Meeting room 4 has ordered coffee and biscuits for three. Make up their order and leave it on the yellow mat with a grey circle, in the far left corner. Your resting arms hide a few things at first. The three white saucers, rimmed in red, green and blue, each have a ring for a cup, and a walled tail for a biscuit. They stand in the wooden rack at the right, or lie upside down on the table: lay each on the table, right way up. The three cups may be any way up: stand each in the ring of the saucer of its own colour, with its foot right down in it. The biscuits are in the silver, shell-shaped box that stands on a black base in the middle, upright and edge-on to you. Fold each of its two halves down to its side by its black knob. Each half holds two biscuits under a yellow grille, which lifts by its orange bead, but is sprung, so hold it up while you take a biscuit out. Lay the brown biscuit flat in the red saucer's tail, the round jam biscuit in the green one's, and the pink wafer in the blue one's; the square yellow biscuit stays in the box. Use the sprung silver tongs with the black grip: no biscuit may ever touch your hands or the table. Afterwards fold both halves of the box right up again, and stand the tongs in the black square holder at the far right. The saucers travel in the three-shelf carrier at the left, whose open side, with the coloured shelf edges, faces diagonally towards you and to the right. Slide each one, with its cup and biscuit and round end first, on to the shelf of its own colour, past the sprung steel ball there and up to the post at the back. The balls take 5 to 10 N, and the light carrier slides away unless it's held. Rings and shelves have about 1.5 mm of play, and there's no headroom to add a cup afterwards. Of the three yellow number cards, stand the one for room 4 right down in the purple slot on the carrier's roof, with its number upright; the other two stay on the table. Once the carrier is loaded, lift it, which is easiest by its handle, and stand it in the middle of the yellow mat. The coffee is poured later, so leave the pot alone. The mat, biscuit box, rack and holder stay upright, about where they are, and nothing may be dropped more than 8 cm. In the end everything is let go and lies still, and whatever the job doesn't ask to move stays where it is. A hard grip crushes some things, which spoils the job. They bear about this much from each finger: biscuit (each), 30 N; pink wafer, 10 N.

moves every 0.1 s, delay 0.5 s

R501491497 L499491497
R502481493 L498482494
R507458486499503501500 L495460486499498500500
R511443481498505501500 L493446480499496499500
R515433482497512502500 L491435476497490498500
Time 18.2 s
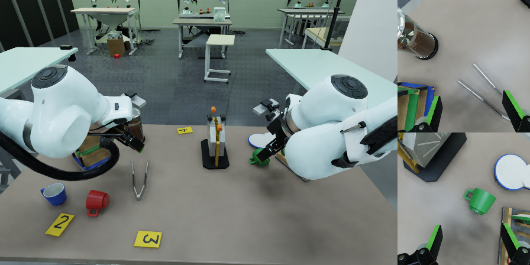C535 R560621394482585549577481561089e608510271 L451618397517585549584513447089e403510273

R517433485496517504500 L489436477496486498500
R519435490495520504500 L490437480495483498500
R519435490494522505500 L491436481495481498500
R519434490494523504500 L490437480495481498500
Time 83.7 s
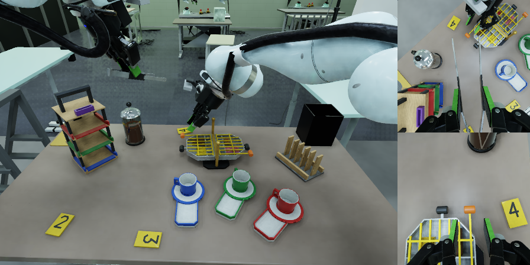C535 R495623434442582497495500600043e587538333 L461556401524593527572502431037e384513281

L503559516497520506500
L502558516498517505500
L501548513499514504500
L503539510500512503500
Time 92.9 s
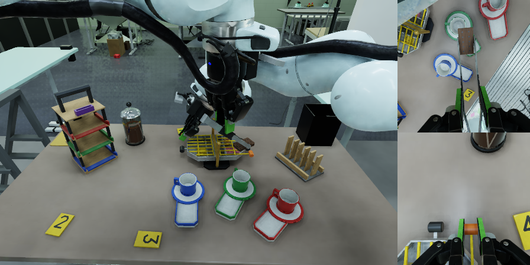C535 R487634432442581495493501600022e584545337 L519574359505600504553500415029e418512288

R500500503
R500500503
R500500503
R500500503
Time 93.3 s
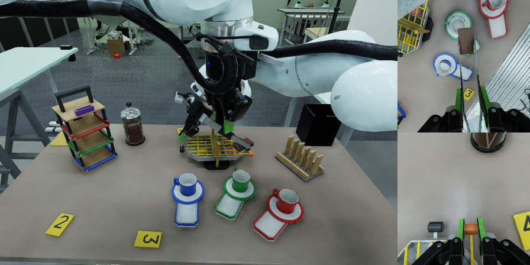C535 R487634432442582495494501600022e584545337 L519575359505600504552500415029e417512288

R500500503
R500500503 L500505492
R500500503 L499509485
R500500503 L500518472
R500500503 L499523465500499499500
R500500503501500500520 L506532464500497499500
R500500503501500500520 L513535469500495499500
R500500503501500500520 L522540477500493500500
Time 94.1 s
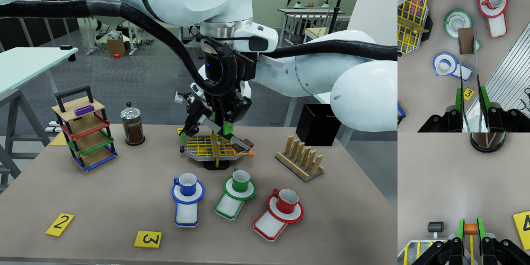C535 R487634432442582495494501600022e584545337 L519578354505600503552500415029e414511287

R497498500500500501511 L527540480500492500500
R501490499 L528541483500492500500
R508485499 L527540482500492499500
R517475499 L525537483500493499500
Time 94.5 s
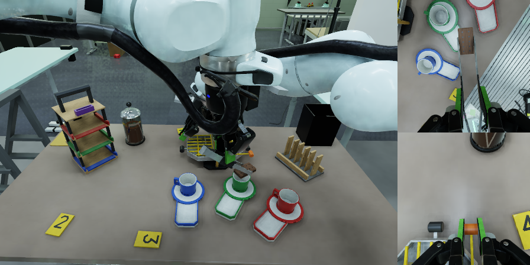C535 R488635433443582496494500600031e584545337 L521588342505600503555500417029e412511286

R522470499 L523534484500493499500
R518476499 L517523490500495500500
R511485498 L511514493500497500500
R502496498 L505503498
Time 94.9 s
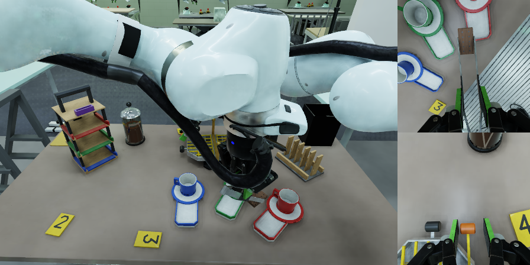C535 R490631434442582497494500600042e585542336 L533608333505600504565500424029e422512284

L502500500
hold
hold
hold
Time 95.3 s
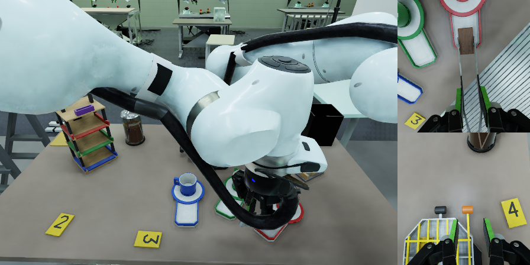C535 R496622434442582496494500600042e588538334 L539616329505600505569501428029e429514284

hold
hold
hold
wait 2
L502505502
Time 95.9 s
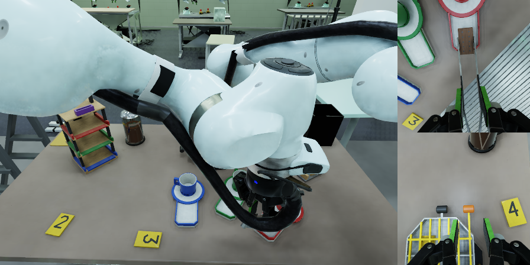C535 R496622433442582496494500600042e588538333 L539616329505600505570500428029e429514284

L505510505
L507516506
L507517505
L503513502
L501509501
L500504500499500499506
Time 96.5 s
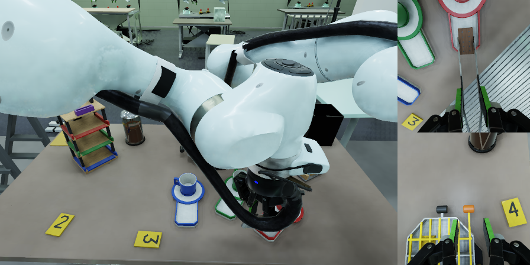C535 R496622433442582496494500600042e588538333 L540619330504600505570500428029e432515284

L501501500499500499506
L501500500500500499505
hold
hold
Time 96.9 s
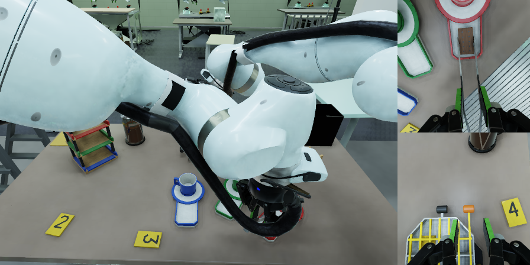C535 R496622433442582496494500600042e588538333 L541624331504600505570500428029e435516284

hold
hold
hold
R505495496500502499500 L499492500
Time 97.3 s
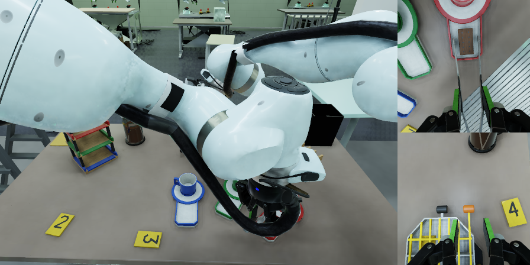C535 R496622433442582496494500600042e588538333 L542624331505600504570499428035e435516284

R509490493500504498500 L499484500
R522476483500510496500 L495468498
R531468475500515495500 L492459496500499501500
R540462468500517494500 L479457508503487499500
R540462466500518494500 L468461521506476497500
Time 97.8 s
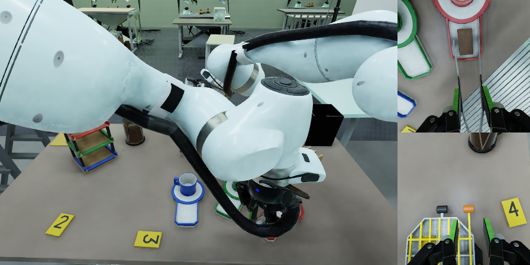C535 R497621433443582497496501600042e590534329 L542622331506600504570499428035e433516284

R542466468499519494500 L460470530509471496500
R543468467499519494500 L461475530509470496500
R544469465498520493500 L463485530509469497500
R544470465498520493500 L464490530509469498500
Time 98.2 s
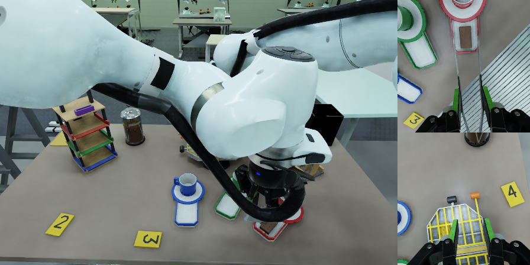C535 R510607422449586508517501599042e594522313 L536606333506599508579500438035e423513284

R545472464497520493500 L463496530510469500500
R546474465496521494500 L463500530510470501500
R548475464496522494500 L462505530510470502500
R547476463496521495500 L462507531509469502500
